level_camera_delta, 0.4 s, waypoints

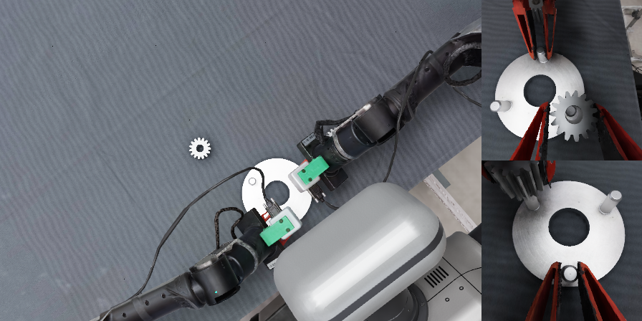R 120 1318 49, -53 76 -38, -61 -2 79, 14. L 75 1284 -40, 50 77 38, 60 0 -80, 42. Camera 1344, 0 100 6, 100 0 0

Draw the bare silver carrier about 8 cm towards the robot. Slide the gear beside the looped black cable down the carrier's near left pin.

R500500500500500500486 L502508501501500499486
